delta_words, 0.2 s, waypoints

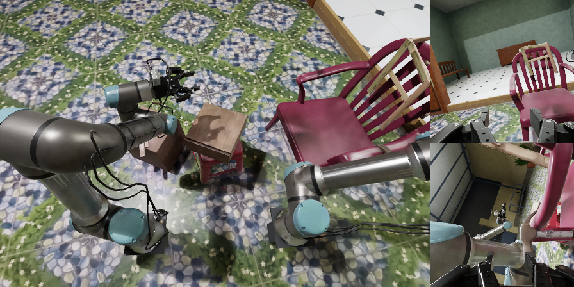R 769 724 299, -98 -9 20, -4 97 24, 48. L -73 632 615, 91 14 38, 35 24 -91, 62. Camera 1247, 1 88 47, 100 -1 0

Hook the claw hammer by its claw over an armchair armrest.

R right 0 open 1 L right 0 tipaway 0
